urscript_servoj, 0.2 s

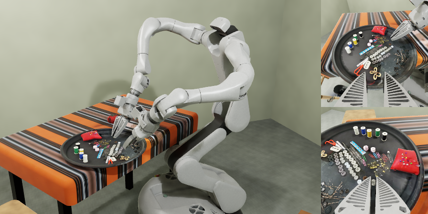R joints 41 -16 -151 -103 139 9 -23, 611 -24 36, 54 25 -81, 42 -91 0, 11. L joints 22 66 53 -82 -35 24 -60, 603 250 101, 29 -60 -74, -90 -44 0, 47. Camera 985 1677 826, -33 -88 -34, -94 35 0
servoj([0.7087, -0.2718, -2.6277, -1.8010, 2.4346, 0.1595, -0.3988]) # right
rq_move(231) # right
servoj([0.3822, 1.1589, 0.9199, -1.4315, -0.6055, 0.4130, -1.0444]) # left
rq_move(156) # left

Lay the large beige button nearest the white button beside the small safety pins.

servoj([0.7243, -0.2963, -2.6443, -1.8256, 2.4194, 0.1720, -0.3911]) # right
rq_move(237) # right
rq_move(152) # left
